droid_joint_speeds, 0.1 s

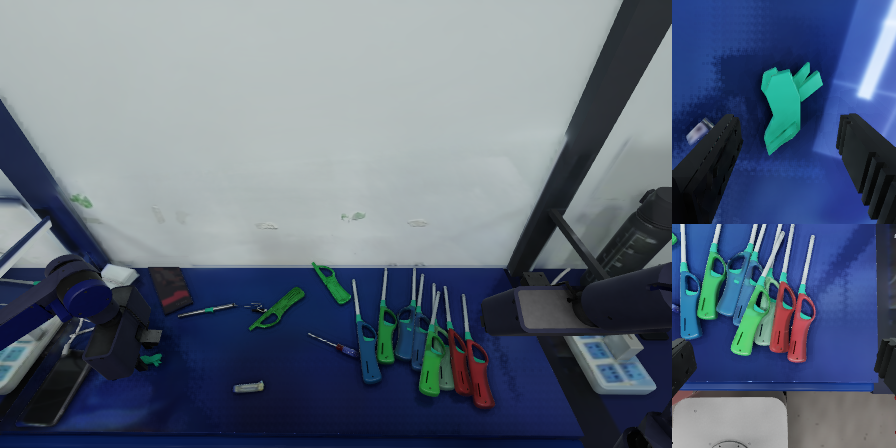R joints -32 105 86 -137 -21 133 -11, 544 -259 275, 44 -1 -90, 0 -100 0, 82. L joints 5 61 -34 -80 -54 94 41, 613 415 29, 0 -1 -100, -99 -17 0, 41. Base. Camera 295 0 693, 74 1 -67, 0 -100 -1

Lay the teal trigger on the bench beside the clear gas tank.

[0.00, 0.00, 0.00, 0.00, 0.00, 0.00, 0.00, 0.00, 0.02, -0.01, 0.00, 0.01, 0.01, -0.02, 0.01, 0.48, 0.000, 0.000, 0.00]
